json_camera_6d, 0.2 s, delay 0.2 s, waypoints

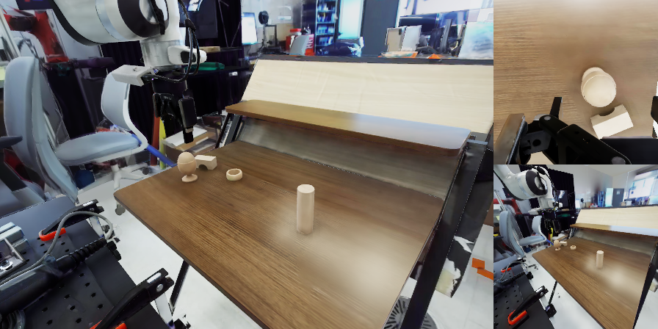R -167 -64 652, 5 90 43, -68 -28 68, 88. Camera 334, -7 -90 -43
{"arm": {"position": [-0.167, -0.064, 0.652], "rotation": [-0.733, 0.324, -0.598, -0.679, -0.281, 0.678], "gripper": 0.088}}

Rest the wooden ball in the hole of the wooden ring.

{"arm": {"position": [-0.161, -0.067, 0.656], "rotation": [-0.730, 0.343, -0.592, -0.680, -0.269, 0.682], "gripper": 0.088}}
